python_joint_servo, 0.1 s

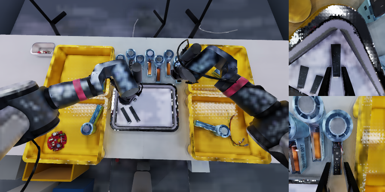R joints -49 -40 40 -81 -34 67 -48, 433 -197 44, 30 1 -95, 3 -100 0, 28. L joints -59 29 -61 -82 44 78 -30, 308 68 17, 0 0 -100, 83 -55 0, 19. Camera 137 -11 622, 28 1 -96, 3 -100 0
right.servo_j([-0.861, -0.691, 0.690, -1.415, -0.598, 1.161, -0.844])
right.gripper.move(0.028)
left.servo_j([-1.028, 0.507, -1.060, -1.433, 0.763, 1.362, -0.529])
left.gripper.move(0.019)

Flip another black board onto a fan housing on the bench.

right.servo_j([-0.859, -0.694, 0.688, -1.430, -0.595, 1.176, -0.833])
right.gripper.move(0.027)
left.servo_j([-1.024, 0.505, -1.062, -1.431, 0.759, 1.359, -0.530])
left.gripper.move(0.000)
